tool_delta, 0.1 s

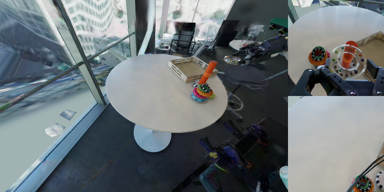R 500 238 509, -80 58 17, 21 0 98, 82. Camera 466, 1 72 69, 100 -2 0

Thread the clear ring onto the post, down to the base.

R524513524501499500475
